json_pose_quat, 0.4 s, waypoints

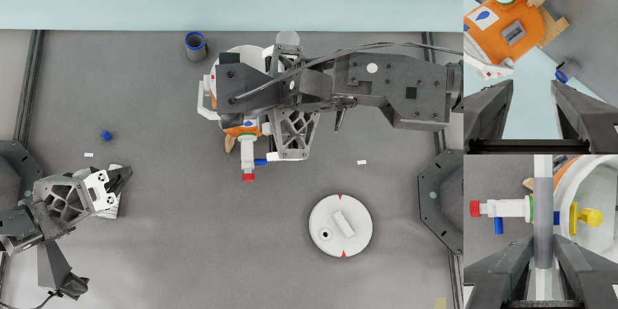R 88 -49 229, 16 38 -91, 98 6 20, 13. L -10 155 224, 51 -62 -60, 3 71 -70, 28. Camera -145 -12 810, 28 1 -96, 2 -100 0
{"right": {"position": [0.088, -0.049, 0.229], "rotation": [0.068, -0.656, -0.725, -0.200], "gripper": 0.013}, "left": {"position": [-0.010, 0.155, 0.224], "rotation": [0.251, -0.085, 0.891, -0.369], "gripper": 0.028}}

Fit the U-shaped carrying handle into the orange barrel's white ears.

{"right": {"position": [0.098, -0.048, 0.241], "rotation": [0.081, -0.664, -0.721, -0.183], "gripper": 0.011}}
